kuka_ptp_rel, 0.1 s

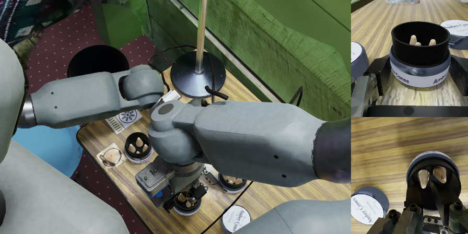R joints -134 -63 78 126 5 -18 -59, 260 -117 36, -1 -12 -99, 28 95 -12, 16. L joints 39 -70 17 -78 -16 -2 61, 360 -171 14, -16 -95 -27, -98 17 -1, 62. Camera 22 -237 960, 37 25 -89, 55 -83 0

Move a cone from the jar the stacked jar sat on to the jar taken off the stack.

R: PTP_REL {A1 1.58, A2 0.50, A3 1.13, A4 0.75, A5 1.45, A6 0.51, A7 -1.26}
R: GRIP(15.6)
L: GRIP(54.9)
